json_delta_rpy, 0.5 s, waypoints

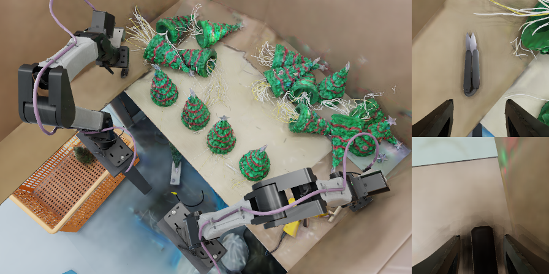R 452 -474 23, 49 -26 -84, -26 -96 14, 36. L 216 378 100, 32 25 -91, 65 -76 2, 43. Camera -13 -274 989, 25 26 -93, 71 -70 0

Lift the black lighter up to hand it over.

{"right": {"position": {"x": -3.3, "y": 0.5, "z": -5.7}, "rotation": {"roll": 0.3, "pitch": 0.6, "yaw": -0.1}, "grip": 0.36}, "left": {"position": {"x": 0.7, "y": 0.9, "z": 1.3}, "rotation": {"roll": 0.2, "pitch": -0.1, "yaw": 0.1}, "grip": 0.49}}
